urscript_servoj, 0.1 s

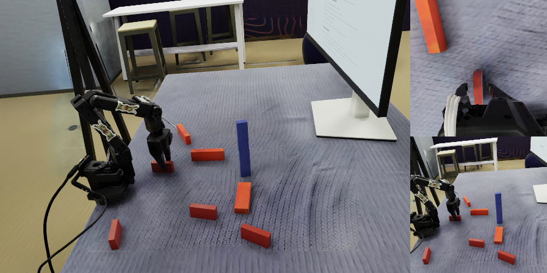R joints -44 -23 55 59 46, 94 95 27, 0 0 -100, -5 -100 0, 29. Camera 385 -541 483, -23 84 -50, 97 20 -12
servoj([-0.7619, -0.4089, 0.9538, 1.0250, 0.8080])
rq_move(191)

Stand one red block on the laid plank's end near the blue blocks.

servoj([-0.7665, -0.3769, 0.9682, 0.9771, 0.8172])
rq_move(212)
